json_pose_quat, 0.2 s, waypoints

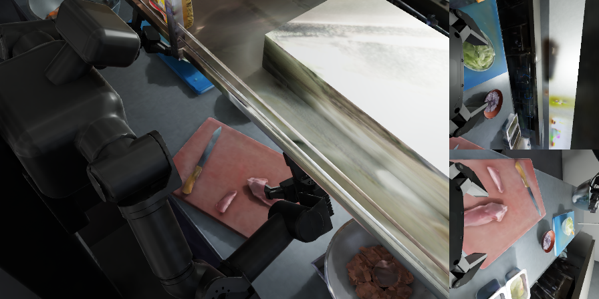R 405 -278 126, 21 70 -68, 97 -24 5, 107. L 463 325 225, 93 -28 -26, -29 -96 0, 107. Camera -113 -656 1171, 36 45 -82, 78 -62 0
{"right": {"position": [0.405, -0.278, 0.126], "rotation": [0.226, -0.718, -0.572, -0.326], "gripper": 0.107}, "left": {"position": [0.463, 0.325, 0.225], "rotation": [0.090, 0.784, -0.115, 0.603], "gripper": 0.107}}

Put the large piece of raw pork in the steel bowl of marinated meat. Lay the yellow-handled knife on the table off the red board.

{"right": {"position": [0.387, -0.277, 0.096], "rotation": [0.238, -0.685, -0.632, -0.272]}}
